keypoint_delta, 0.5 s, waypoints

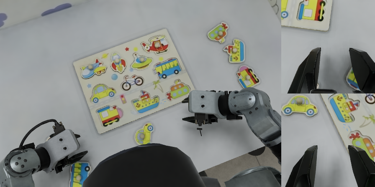R 119 649 118, -68 73 3, 4 0 100, 39. L -153 657 29, 57 77 29, 46 -1 -89, 39. Camera 712, 0 97 24, 100 0 0

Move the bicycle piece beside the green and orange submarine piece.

R393508466530500442487501446 L418499481495504521475503519
